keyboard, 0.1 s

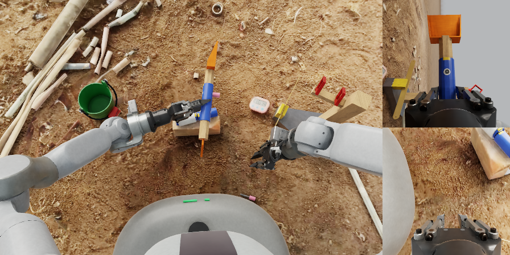R 204 1088 171, -38 92 -7, 23 17 96, 26. L 48 964 336, 95 0 32, 0 -100 0, 32. Camera 1255, 0 97 26, 100 0 0

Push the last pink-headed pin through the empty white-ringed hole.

R> d5 f10 s10 k1 l1 x1 L> x32
